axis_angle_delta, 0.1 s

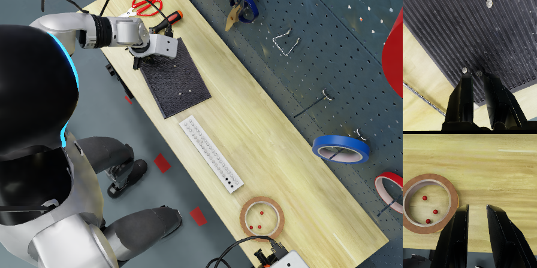R 264 -324 102, 70 7 -71, 10 -99 -1, 17. L 271 266 19, 15 4 -99, -61 -78 -13, 11. Camera 144 -193 873, 15 23 -96, 85 -53 0

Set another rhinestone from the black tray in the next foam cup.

right position: 0.0 0.0 0.0; rotation: 0.97 0.21 -0.09 0.1; gripper: 1.7
left position: -0.1 -0.2 -0.2; rotation: 0.23 0.64 -0.73 0.4; gripper: 1.0
